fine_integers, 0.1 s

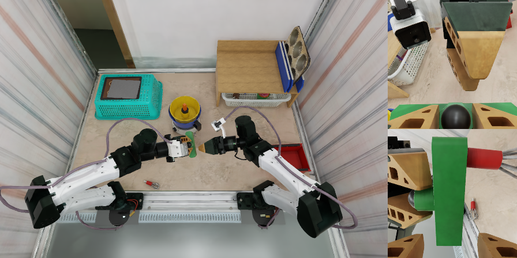R 169 -54 200, -2 96 -26, 48 -22 -85, 38. L 170 0 221, 33 -88 -34, -88 -16 -44, 22. Camera -168 -28 960, 48 1 -88, 0 -100 -1
16884,-5352,19984,-17905,-4713,-3382,3803,16994,-1,22117,14974,-17192,15021,2192

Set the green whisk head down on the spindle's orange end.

14761,-6610,18611,-18468,-5895,-2936,3828,19108,198,23411,14788,-16116,14147,0
